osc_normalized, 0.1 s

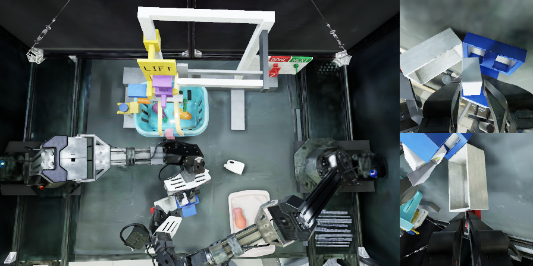R -139 110 93, 61 36 -71, -76 52 -39, 0. L -106 26 61, -66 18 -73, 23 -87 -43, 20. Camera 1 -1 899, 14 -3 -99, 0 -100 3

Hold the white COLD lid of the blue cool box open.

[0.000, 0.001, 0.003, 0.000, 0.000, 0.000, 1.00, -0.002, 0.000, -0.010, 0.000, 0.000, 0.000, 1.00]
